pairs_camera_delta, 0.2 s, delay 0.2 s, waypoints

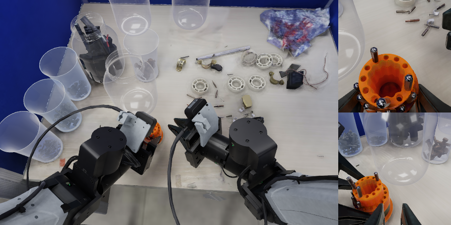R 16 30 516, -74 -38 55, 63 -67 40, 18. L -53 54 555, 45 -38 81, 84 47 -25, 53. Camera 564, -2 -44 -90

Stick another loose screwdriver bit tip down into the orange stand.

R: position x=+47 y=-37 z=-11 rotation rx=-33.0 ry=+1.4 rz=+21.1 grip=+1 | L: position x=+0 y=+0 z=+0 rotation rx=-0.2 ry=-0.9 rz=+0.2 grip=-11
